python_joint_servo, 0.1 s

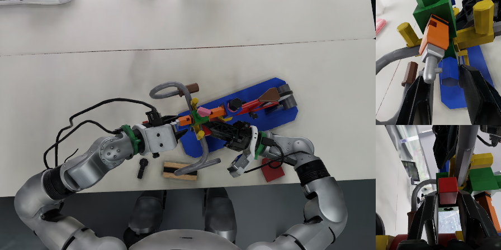R joints -45 -58 50 19 -33 -58 -34, 276 -38 174, 24 95 19, 9 -22 97, 16. L joints -54 65 -29 -36 -58 46 -20, 276 18 187, 39 -78 -48, -92 -28 -29, 23. Camera 176 -7 862, 15 2 -99, 3 -100 -1
right.servo_j([-0.778, -1.018, 0.873, 0.325, -0.568, -1.004, -0.592])
right.gripper.move(0.016)
left.servo_j([-0.941, 1.140, -0.507, -0.634, -1.012, 0.798, -0.355])
left.gripper.move(0.023)

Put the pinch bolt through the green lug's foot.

right.gripper.move(0.000)
left.servo_j([-0.943, 1.138, -0.506, -0.630, -1.009, 0.794, -0.358])
left.gripper.move(0.019)
